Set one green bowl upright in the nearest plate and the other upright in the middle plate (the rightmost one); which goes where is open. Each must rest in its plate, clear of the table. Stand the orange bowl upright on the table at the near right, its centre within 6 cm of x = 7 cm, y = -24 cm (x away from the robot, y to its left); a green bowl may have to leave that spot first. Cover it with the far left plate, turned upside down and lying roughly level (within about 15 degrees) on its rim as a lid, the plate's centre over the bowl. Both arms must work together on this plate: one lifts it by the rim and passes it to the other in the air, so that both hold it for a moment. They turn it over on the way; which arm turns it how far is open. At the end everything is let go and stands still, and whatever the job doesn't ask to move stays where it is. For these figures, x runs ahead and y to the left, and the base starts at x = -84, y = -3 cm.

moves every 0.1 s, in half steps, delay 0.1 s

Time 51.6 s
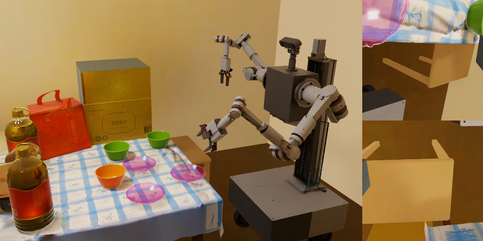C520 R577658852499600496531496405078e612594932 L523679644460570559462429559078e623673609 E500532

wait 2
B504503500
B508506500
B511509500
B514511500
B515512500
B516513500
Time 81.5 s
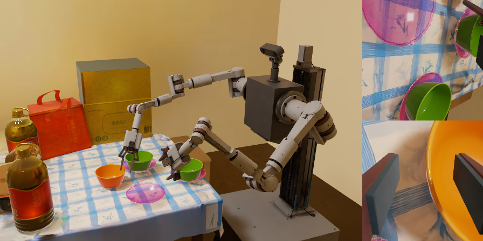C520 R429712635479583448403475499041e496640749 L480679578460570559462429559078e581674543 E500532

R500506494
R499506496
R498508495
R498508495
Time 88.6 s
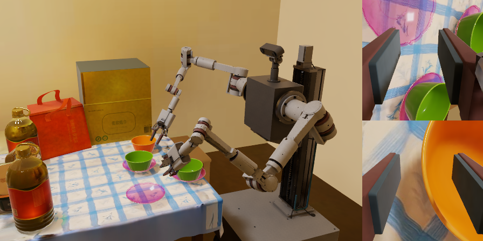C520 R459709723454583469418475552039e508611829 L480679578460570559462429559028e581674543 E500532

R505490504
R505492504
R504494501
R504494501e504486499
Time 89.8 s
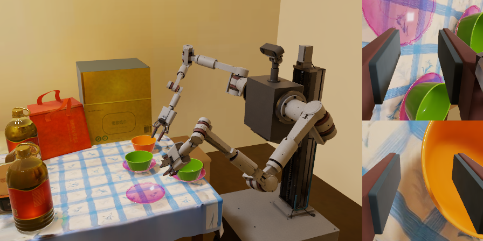C520 R461705724454583468418474552039e510608831 L480679578460570559462429559028e581674543 E500532

R501496503
R502496501
R502496501
R502496501e504486499
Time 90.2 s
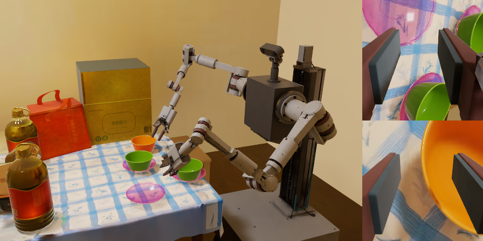C520 R461704724454583469418474552039e511607831 L480679578460570559462429559028e581674543 E500532

R501496503e504484499
R501496503
hold
hold
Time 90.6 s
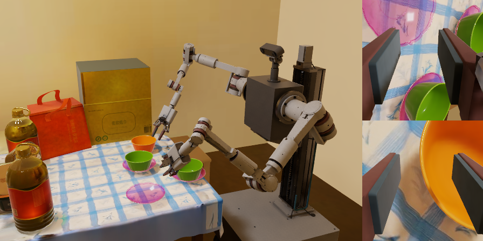C520 R461704725454583469418474552039e511605831 L480679578460570559462429559028e581675543 E500532

hold
L491538497500498500500e506520508
L477624492500490500500e524572529
L480694489501484498500e543610548
L496670494501488496500e541592541
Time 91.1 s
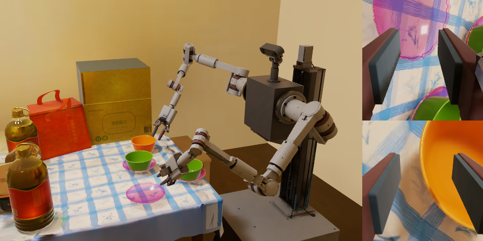C520 R461704725454583469418474552039e511605831 L476701576456570556459429557028e584683547 E500532

L504580499e519540519
L502516501
hold
hold
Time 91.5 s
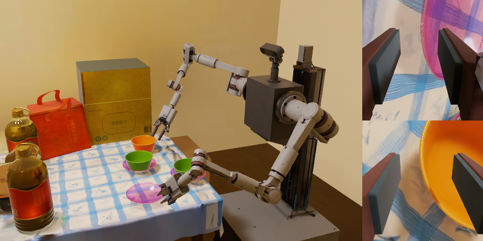C520 R461704725454583469418474552039e511605831 L476712576456571555457429556028e588692551 E500532

hold
L493506508
L489514515
L488518517
L487518519
L492510512
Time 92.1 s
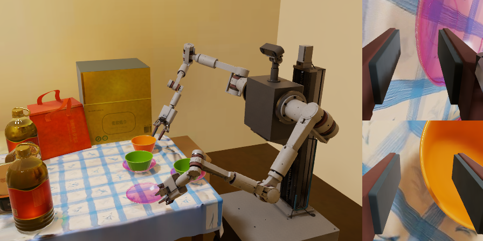C520 R461704725454583469418474552039e511605831 L473714579456570555457429556028e587692553 E500532

L492512512
L489516515
L487518519
L488518517
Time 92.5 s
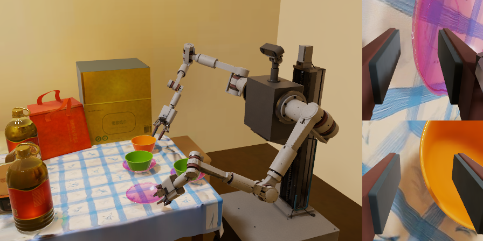C520 R461704725454583469418474552039e511605831 L471717582455570555457429556028e586693555 E500532

L492510512
L496506507
L496506505
L496506507
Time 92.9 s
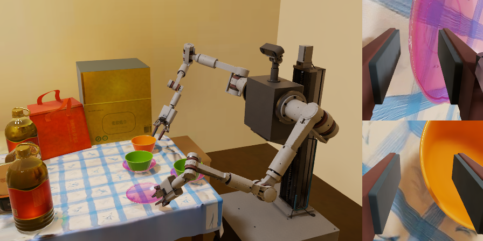C520 R461704725454583469418474552039e511605831 L470719583456570555457429556028e585693556 E500532

L496506507
L497504503500502500471
L500500500500502500471
L500498500500500500483
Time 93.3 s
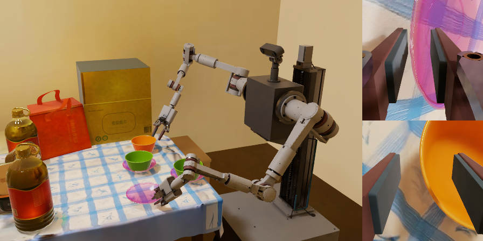C520 R461704725454583469418474552039e511605831 L469721584456571555457429556003e585693557 E500532

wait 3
L500498500
L500496500
L500486500
L500474500
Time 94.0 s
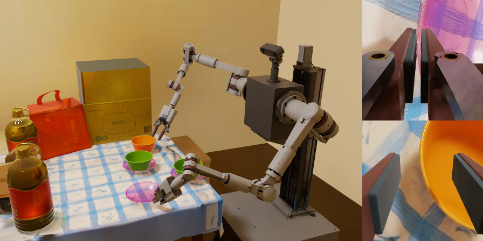C520 R461704725454583469418474552039e511605831 L469719584456571555457429556003e584693557 E500532

L500470500
L498470499
L498470499
L500470500
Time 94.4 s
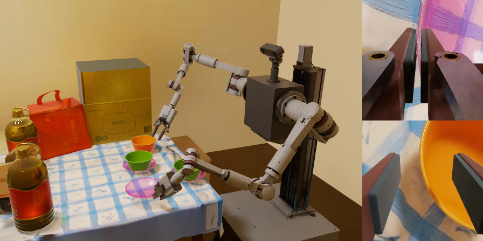C520 R461704725454583469418474552039e511605831 L469713585456571556457429556003e583691556 E500532

L500478500
L498490499
hold
hold
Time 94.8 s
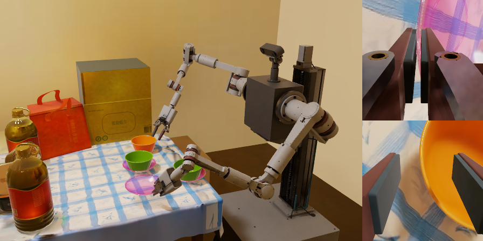C520 R461704725454583469418474552039e511605831 L469711585456571556457429556003e582689556 E500532

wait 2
L495496502497502503497e498498499
L479486506487506513497e494494500
L460472512475514525497e489488502
L444454523464522536497e482482504
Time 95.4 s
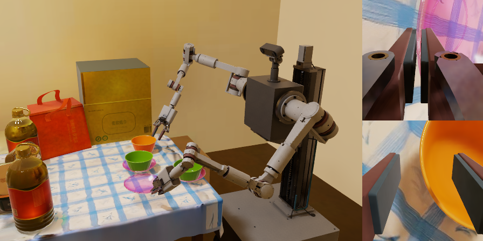C520 R461704725454583469418474552039e511605831 L465708585452571551467432565003e581688556 E500532

L431436536455528546497e477476505
L422416549448534554497e473472505
L420394566441538562497e470468507
L424376586435542567497e470466509
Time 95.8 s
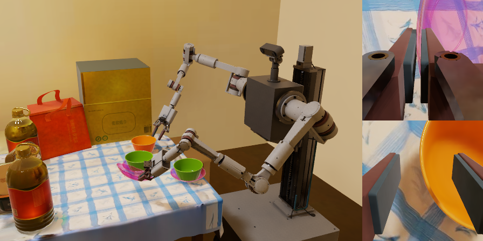C520 R461704725454583469418474552039e511605831 L446687597432564536516465592003e575681557 E500532

L438362608430546569497e466462512
L454352628429548573497e468460512
L476350646431548573497e471460511
L498356656432546570497e473460512
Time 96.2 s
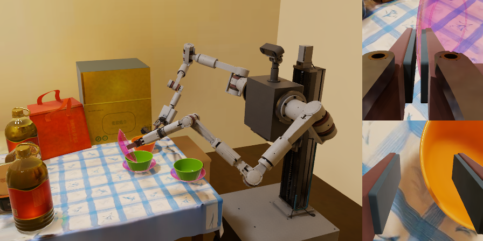C520 R461704725454583469418474552039e511605831 L437659620416543534547525585003e569675559 E500532

L520368659437544567497e474462514
L537384656445540563497e479466512
L547406641452534555497e482470511
L550428619461528546497e484476509
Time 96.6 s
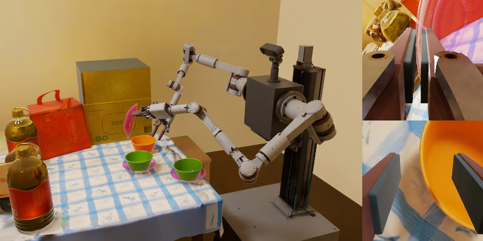C520 R461704725454583469418474552039e511605831 L444635653413519546542577547003e565668561 E500532

L542450588471520535497e489482507
L527472551483512519497e494490504
L511490518494504506497e497496501
hold
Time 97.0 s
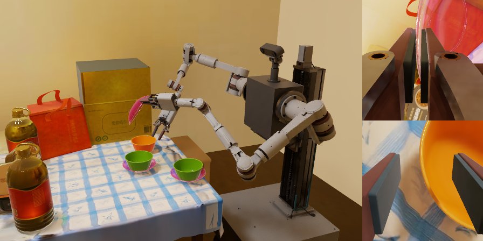C520 R461704725454583469418474552039e511605831 L450628665416512553532589532003e563665563 E500532

hold
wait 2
R492484491499502502500e496494492
R474438472499510508500e489474469
R457378447499520515500e483450439
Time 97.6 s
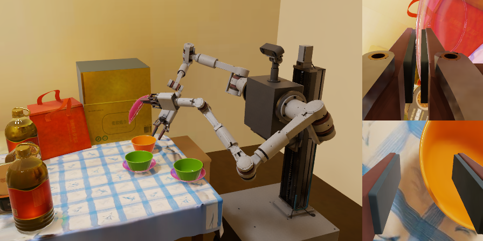C520 R460699724452583471421473555039e510602827 L450627665416512553532589532003e563665563 E500532

R456324424497526520500e484428416
R475294413492530523500e491414402
R500288413490530524500e505408398
R521304425488528521500e513414405
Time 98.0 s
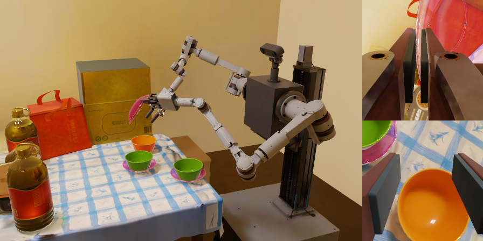C520 R453660709434573481441465573039e509588811 L450627665416512553532589532003e563665563 E500532

R533344439490522518500e518430422
R527404463494512513500e514456452
R514462484498504506500e508482482
R503494497
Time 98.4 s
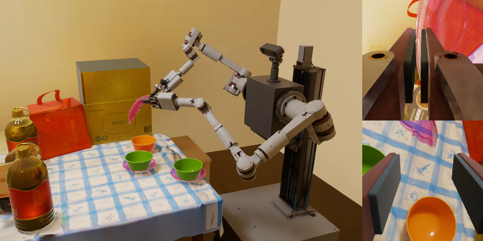C520 R458638700426566485452464580039e511577799 L450627665416512553532589532003e563665563 E500532

hold
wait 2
R487502500
R477504499
R475506500
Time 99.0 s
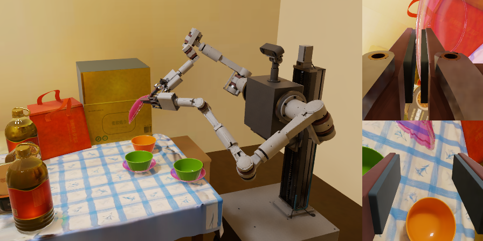C520 R456638700426565485453464580039e511578799 L450627665416512553532589532003e563665563 E500532

R477506500498498499500
R481504500
R485508501
R488510498
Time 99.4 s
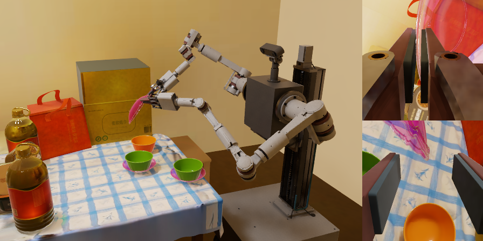C520 R452639700426565484452465580039e510580800 L450627665416512553532589532003e563665563 E500532

R488512498
R488510498
R490510499
R492510499
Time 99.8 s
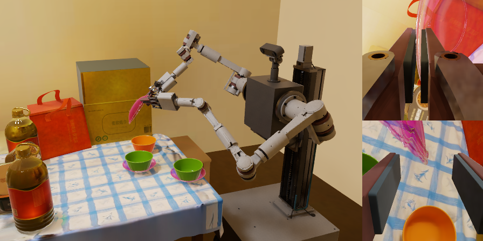C520 R450641699426566484452465580039e509581799 L450627665416512553532589532003e563665563 E500532

R492508499
R492506499
R494506498
R494506498
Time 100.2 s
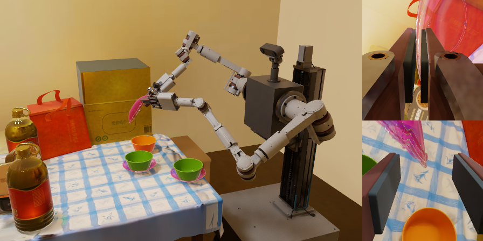C520 R448642699426566484452465581039e508582799 L450627665416512553532589532003e563665563 E500532

R494506500
R494504500
R496504499
R496504499
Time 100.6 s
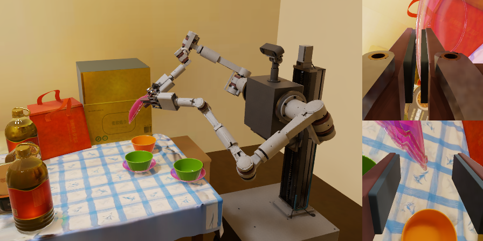C520 R447643699426566484452465581039e508582799 L450627665416512553532589532003e563665563 E500532

R496504499
hold
R497502501
R497504501
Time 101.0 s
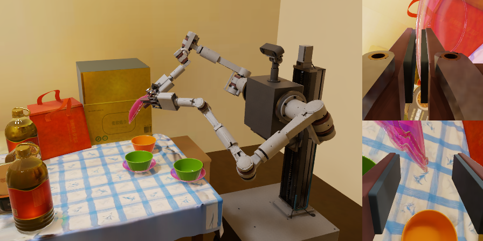C520 R446644699426566484452465581039e508583799 L450627665416512553532589532003e563665563 E500532

R496504499
R496504499
R496502499
R496504501
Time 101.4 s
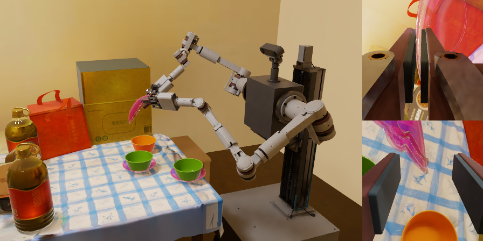C520 R446645699426566484452465581039e507583798 L450627665416512553532589532003e563665563 E500532

R496504501
R496504499
R498502499500500500460
R500500500500500500460
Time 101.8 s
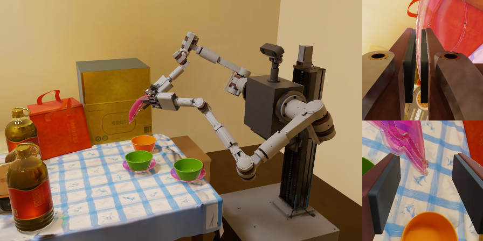C520 R445645699426566484452465581018e507583798 L450627665416512553532589532003e563665563 E500532

R500500500500500500472
R500500500500500500492
hold
hold
